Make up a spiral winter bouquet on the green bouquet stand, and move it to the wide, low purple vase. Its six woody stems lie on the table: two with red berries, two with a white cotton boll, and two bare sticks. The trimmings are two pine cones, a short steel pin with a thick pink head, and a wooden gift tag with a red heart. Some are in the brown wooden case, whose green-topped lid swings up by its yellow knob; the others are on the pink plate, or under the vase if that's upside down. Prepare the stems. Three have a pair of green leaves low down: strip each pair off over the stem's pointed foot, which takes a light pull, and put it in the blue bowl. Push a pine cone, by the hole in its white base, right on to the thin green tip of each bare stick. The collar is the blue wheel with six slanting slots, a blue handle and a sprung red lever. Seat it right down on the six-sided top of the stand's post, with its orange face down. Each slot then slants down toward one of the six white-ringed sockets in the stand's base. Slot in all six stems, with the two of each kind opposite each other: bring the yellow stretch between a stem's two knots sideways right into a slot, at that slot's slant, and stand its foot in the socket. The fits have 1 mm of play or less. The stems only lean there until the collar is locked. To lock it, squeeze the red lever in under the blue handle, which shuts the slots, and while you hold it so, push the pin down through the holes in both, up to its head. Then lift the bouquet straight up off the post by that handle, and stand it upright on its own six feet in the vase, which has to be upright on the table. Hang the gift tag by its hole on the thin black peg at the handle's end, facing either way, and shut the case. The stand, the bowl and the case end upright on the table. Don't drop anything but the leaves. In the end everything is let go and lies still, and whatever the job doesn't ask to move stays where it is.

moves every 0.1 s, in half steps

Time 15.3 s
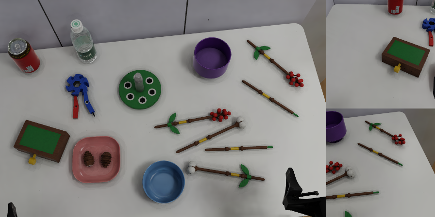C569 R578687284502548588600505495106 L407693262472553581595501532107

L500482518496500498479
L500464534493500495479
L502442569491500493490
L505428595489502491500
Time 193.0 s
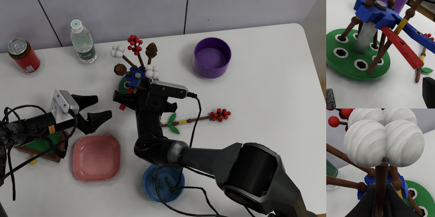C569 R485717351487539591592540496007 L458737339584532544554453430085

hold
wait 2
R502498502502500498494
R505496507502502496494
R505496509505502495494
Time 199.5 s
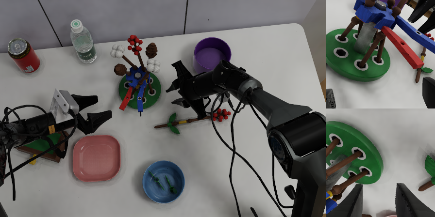C569 R505737346445582513544541420030 L458737339584532544554453430085

R548546455465506488500
R560546451461512485500
R549536458467512488500
R557526463467518490500
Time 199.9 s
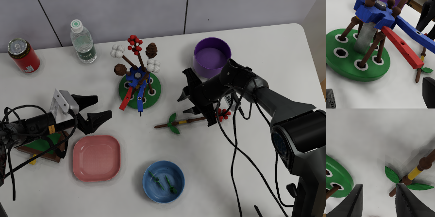C569 R513742341450587502542527413030 L458737339584532544554453430085

R560518467469520490500
R552514472473520493500
R547506475477520493500
R541498479480520496500
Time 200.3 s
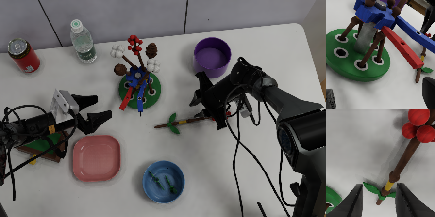C569 R522744338454589495533512406030 L458737339584532544554453430085

R539496480482518496500
R532496484484516496500
R526496485486514496500
R520496484488512499500
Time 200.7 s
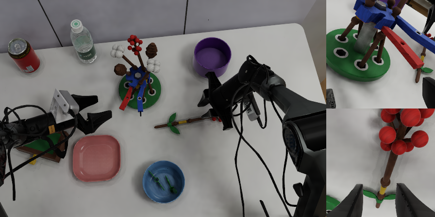C569 R527743337455589494525506403030 L458737339584532544554453430085

R518496484490510499500
R518496484490510499500
R518496486490510499500
R518496486490510499500
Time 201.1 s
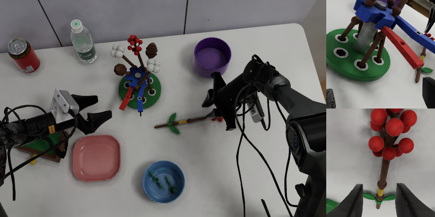C569 R530743336455589493521503402030 L458737339584532544554453430085

R512496487492508499500
R508498487494506499500
R504498486494504499500
R501498488
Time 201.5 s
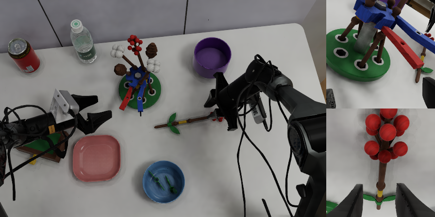C569 R531743336456589493518501402030 L458737339584532544554453430085

R501498488
R501498490
R501498492
R501500494
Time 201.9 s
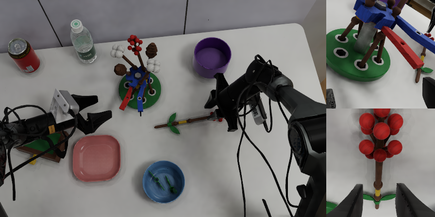C569 R531742335456589492518499402030 L458737339584532544554453430085

hold
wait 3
R494510501
R488520501 L500500498
R480534500
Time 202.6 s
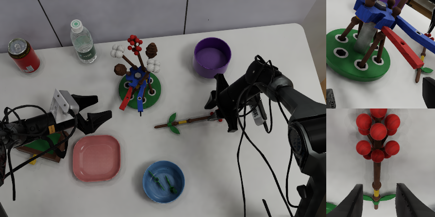C569 R531743335456589491517499401030 L458737339584532544554453430085

R474550501502500500500
R470554500
R470552500
R476542501
